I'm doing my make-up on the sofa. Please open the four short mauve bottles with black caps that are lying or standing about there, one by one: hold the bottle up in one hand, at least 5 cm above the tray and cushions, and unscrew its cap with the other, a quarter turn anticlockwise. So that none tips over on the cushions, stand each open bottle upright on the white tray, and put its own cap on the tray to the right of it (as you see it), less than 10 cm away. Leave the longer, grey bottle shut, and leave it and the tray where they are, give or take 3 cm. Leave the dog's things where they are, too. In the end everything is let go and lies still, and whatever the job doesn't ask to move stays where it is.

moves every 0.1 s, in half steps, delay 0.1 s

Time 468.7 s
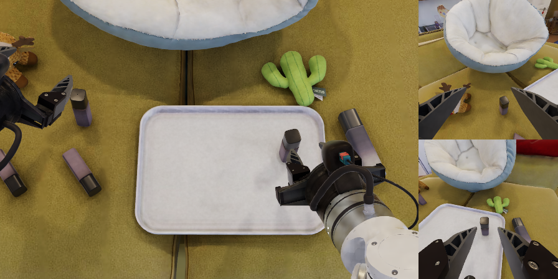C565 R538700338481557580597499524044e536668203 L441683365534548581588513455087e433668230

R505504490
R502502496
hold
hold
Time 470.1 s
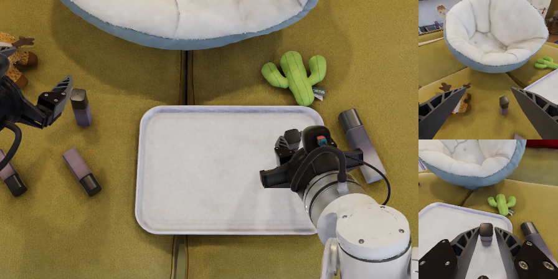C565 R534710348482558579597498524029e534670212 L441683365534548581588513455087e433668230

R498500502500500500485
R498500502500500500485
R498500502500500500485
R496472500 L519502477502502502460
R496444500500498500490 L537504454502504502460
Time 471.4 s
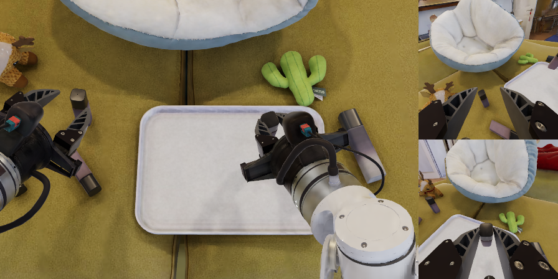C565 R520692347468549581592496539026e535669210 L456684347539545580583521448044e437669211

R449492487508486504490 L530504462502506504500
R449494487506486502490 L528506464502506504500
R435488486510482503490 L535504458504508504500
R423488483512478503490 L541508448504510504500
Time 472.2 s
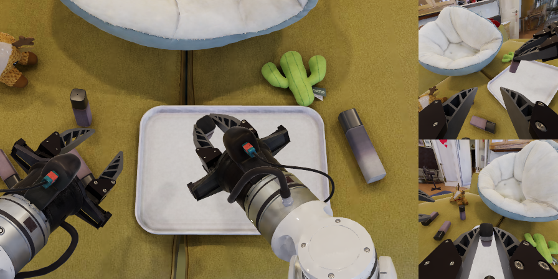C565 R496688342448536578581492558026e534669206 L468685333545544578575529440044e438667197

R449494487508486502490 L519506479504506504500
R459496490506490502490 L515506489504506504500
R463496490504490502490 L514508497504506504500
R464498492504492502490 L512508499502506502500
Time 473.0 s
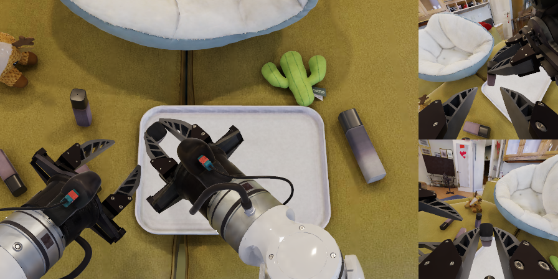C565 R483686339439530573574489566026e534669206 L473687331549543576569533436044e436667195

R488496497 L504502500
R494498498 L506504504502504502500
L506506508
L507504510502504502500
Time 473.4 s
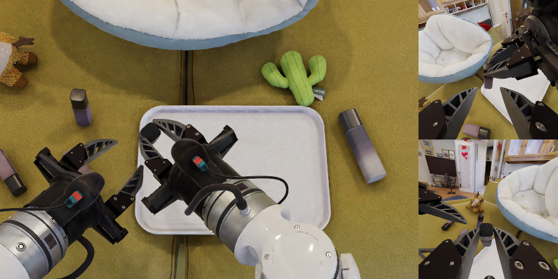C565 R481685339438529572573489567026e533669206 L474688331550542576568535436044e436667196

L506502506
hold
hold
hold
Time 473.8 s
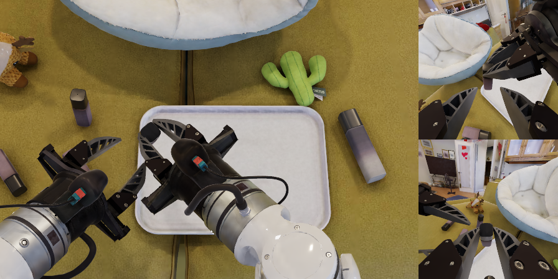C565 R481685339438529573573489567026e533669206 L475688332551542575567536435044e436668198

hold
L517506525
L533514546502502500500
L532508542
L524510531
L520512531
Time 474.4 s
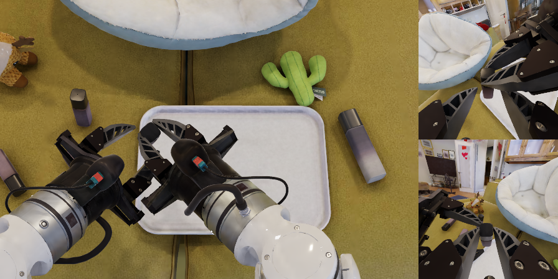C565 R481685339438529573573489567026e533669206 L479691339551542575566537434044e437669203

L515508521
L506500508500500500467
L500498502500498500467
L502500500500498500480
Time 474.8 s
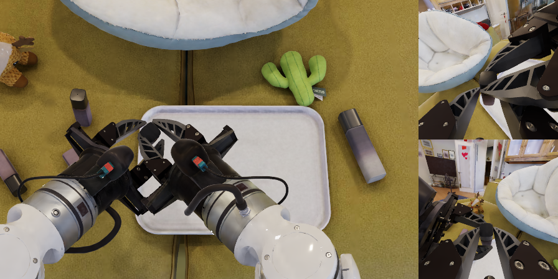C565 R481685339438529573573488567026e533669206 L482692342551542575566537435024e438669207

L502500500500500500487
L500500498500500500487
L500500500500500500487
R498500500502490498490 L500500498500508502490
R498502500502482494490 L502500498498516506490
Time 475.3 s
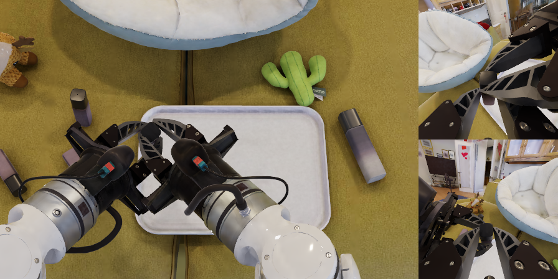C565 R481685338436529571571488569026e535669208 L481692342552542574565537434024e436669209

R500500502505474490490 L502498500495526510490
R500496502507470488490 L504496502495532512490
R502496504507468488490 L504494504495534512490
R500496504507466488490 L502494504495534512490
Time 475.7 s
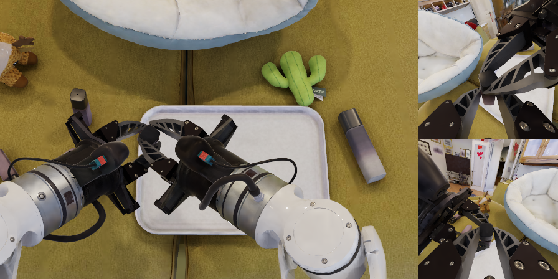C565 R481686338426533558555480581026e544669216 L482693341562550561547538421024e429669218

R500496504507466488490 L502494504495534512490
R500496504507468488490 L502494504495534514490
R500496504507468488490 L502494504497534514490
R500494502507468488490 L502494504497532512490
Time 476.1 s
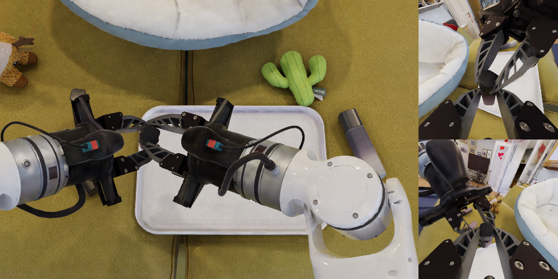C565 R481686338417536543535474590026e551667228 L482693341569557545526538411024e421666230

R500494502507466486490 L502496504495532512490
R498494502507466486490 L502496506495534514490e461458580
R498492504507468488490 L502494508495534514490e461450582
R498492502507468488490e534458572 L500494506495534514490
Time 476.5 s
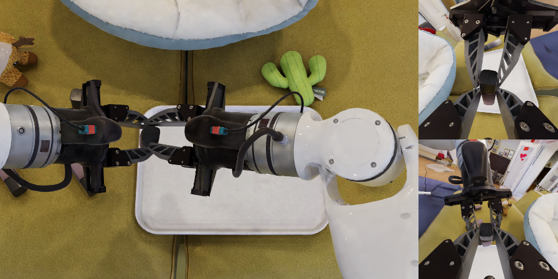C565 R481685338413543523508467594026e557662242 L482693341572565523498535406024e415660245

R500484498502480492490e539464544 L502494506498518508490
R502478496500494496490 L504492506
R500488494 L504498502e470484506
R500488494 L504498500e464480506
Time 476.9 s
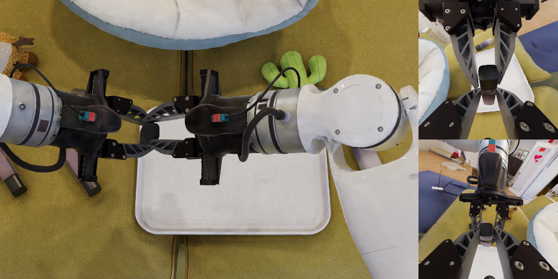C565 R482683337413546516499465594026e562657248 L482692341572567516490533406024e412655252

R498486492e530484500
R500482492e536480502 L502496502
R502488492 L504496500
R504490496 Le470482504
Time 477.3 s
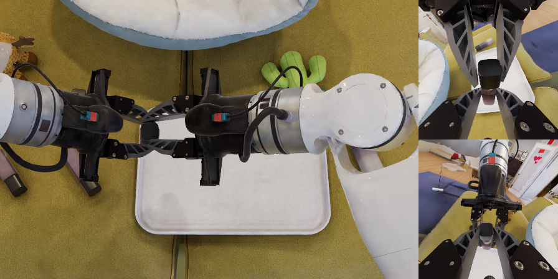C565 R482680336412546516499465594026e566655248 L482692341572568516489534406024e409653253

R504490498 L496502502e468480506
R504494498e516490501 L492504502
R504498500e516490501
R504502502
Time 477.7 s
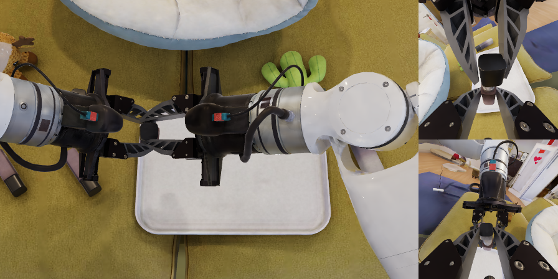C565 R482678335413546516498465594026e567654248 L482692341572568516489534407024e406651253

hold
R504498504
R504500504
hold
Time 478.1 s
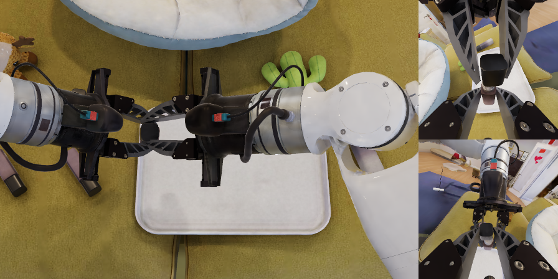C565 R482678335413546516498465594026e568654248 L482692341572568516489534406024e406651253

hold
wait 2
R513524511496508500490
R527548522490516499490
R523544515490512497490
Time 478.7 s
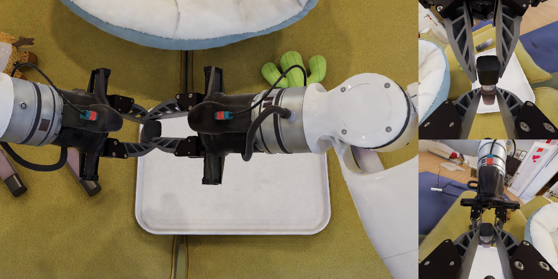C565 R483680337413545518502467594026e568654247 L482693341572568516490533406024e406651253

R533554522488518495490 L506510508496494496490
R542562529486524493490 L503530522492486494490e502498504
R547566525486524493490 L503530520492488494490e500496504
R551572527484524491490 L501526522490486491490
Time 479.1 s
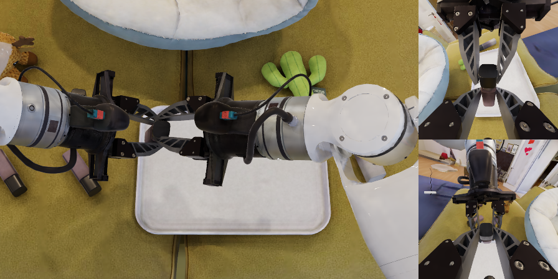C565 R486688340415547524513474596026e567655246 L485697343573566517496530405024e407652253

R558582533482528491490 L502526530489478487490
R554576527484526491490 L505520524491480487490
R551576523482524491490 L507520522491480487490
R554582527481528491490 L508522529489478485490
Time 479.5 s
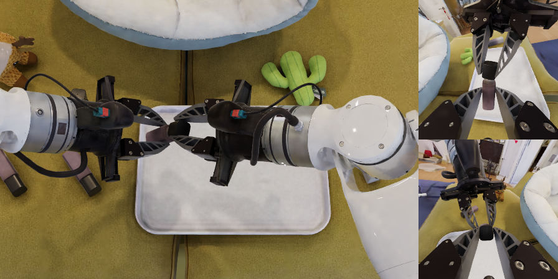C565 R491696345419550531525481595027e566656244 L485703347575562522509523403024e410653253

R553578523482524491490 L508516527491480487490
R549578519484524491490 L507518524489480487490
R553586523483528489490 L506520528489476483490
R551582517483526489490 L505516524491480485490
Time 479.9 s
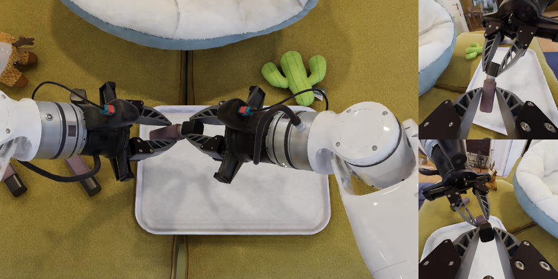C565 R497708351426555538540491591028e564658245 L488710351577558528526512404025e414655253

R545578511486520491490 L503522518495484490490
R510550507494510500500 L505542510492488494490
R502540504496506500500 L506544500494494496490
R500528502 L502532500
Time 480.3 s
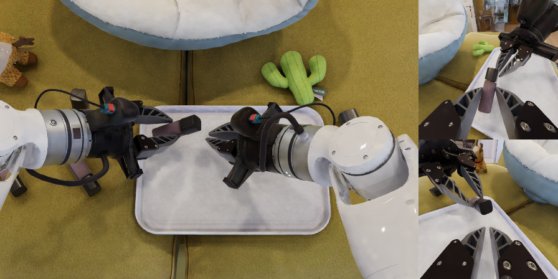C565 R503720352433561541549495587011e562659244 L488714354577555533535507406025e418656253

R500500500 L500500500
R500500500 L500500500
hold
R500504498 L500506498
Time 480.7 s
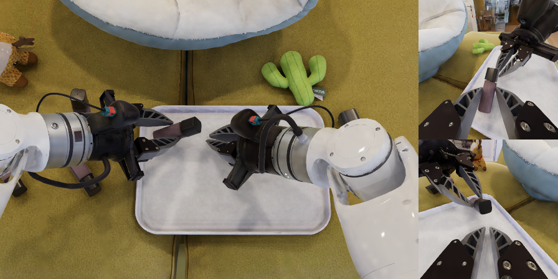C565 R504722353433562542550496587011e561659245 L488716354577554533535507407025e418656253

hold
hold
R512476499500500500532 L502480498
R528454496502500500532 L504458498
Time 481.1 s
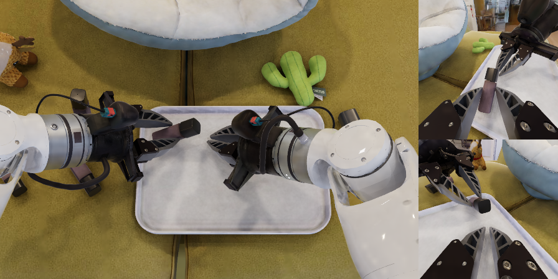C565 R504722352433562541550496587017e562659244 L488716354577555533535506407025e418656253

R541432482512492503521 L509440488506508494490
R540428464522482507500 L515436479511514491490
R537430448526478508500 L522446467511516487490
R534436440528480508500 L528452460513520485490
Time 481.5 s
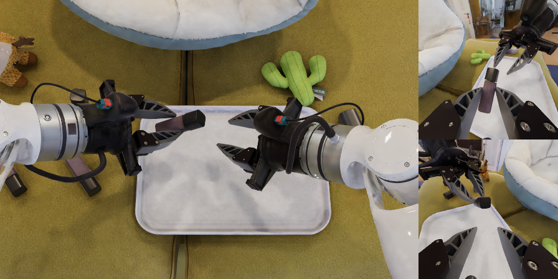C565 R511706347426553542541486590043e570657237 L491702351583548530528510405025e416656251

R526442439528478508500 L531462452513520485490
R523452443526478506500 L533466452513520487490
R516472467516488503500 L522482467506512492490
R514476471518488505500 L522482467507512490490
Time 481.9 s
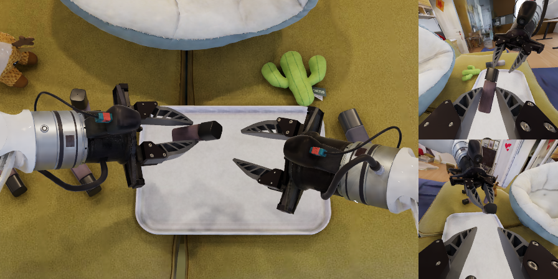C565 R515697338419543540530472591043e576655229 L496696344589539523518516403025e415658249

R510468465526480508500 L533474454511518487490
R518470467528478508500 L537472450513522485490
R515476475524480505500 L533474456513520485490
R511488487514488503500 L520488471507512490490
